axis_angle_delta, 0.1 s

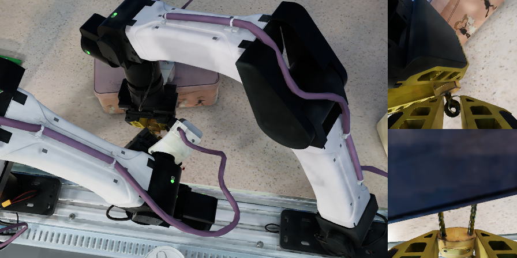R 156 47 63, -16 -6 -99, 1 -100 6, 28. L 123 41 67, 81 14 -57, -28 -76 -58, 14. Camera -135 -67 712, 41 5 -91, 13 -99 0

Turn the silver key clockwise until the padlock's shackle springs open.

right position: -0.2 0.2 0.0; rotation: 0.53 0.82 0.24 1.0; gripper: 1.0
left position: 0.1 0.3 -0.1; rotation: 1.00 0.04 0.02 14.5; gripper: 0.7
